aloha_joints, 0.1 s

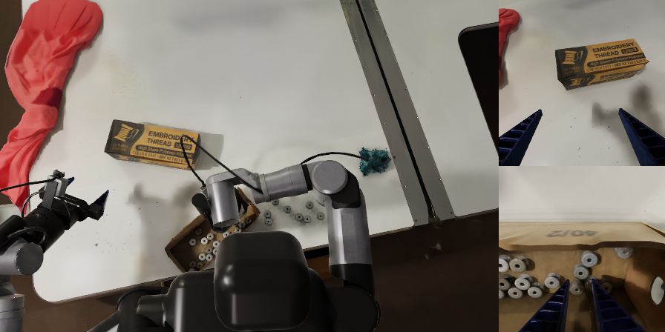R joints -96 -24 81 -102 -87 82 -30, 252 33 41, 0 0 -100, 64 -77 0, 31. L joints 46 67 57 -122 109 50 119, 339 417 222, 74 -31 -60, -39 -92 -1, 103. Camera 71 -1 1221, 29 -2 -96, -5 -100 1
[0.801, 1.171, 1.000, -2.130, 1.901, 0.881, 2.070, 1.00, -1.668, -0.421, 1.414, -1.772, -1.512, 1.429, -0.524, 0.30]

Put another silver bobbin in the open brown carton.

[0.801, 1.171, 1.000, -2.130, 1.901, 0.881, 2.070, 1.00, -1.710, -0.445, 1.364, -1.793, -1.566, 1.470, -0.515, 0.30]
